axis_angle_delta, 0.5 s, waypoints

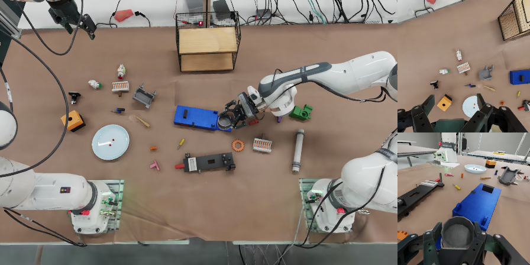R 357 -73 44, -24 83 -49, 94 33 10, 67. L 574 487 398, -1 5 -100, -28 -96 -5, 83. Camera -57 34 1055, 33 2 -94, -1 -100 -2

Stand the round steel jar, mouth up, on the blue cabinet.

right position: 0.0 -0.2 -0.9; rotation: -0.67 -0.71 0.21 0.5; gripper: 2.7
left position: 0.0 0.0 0.0
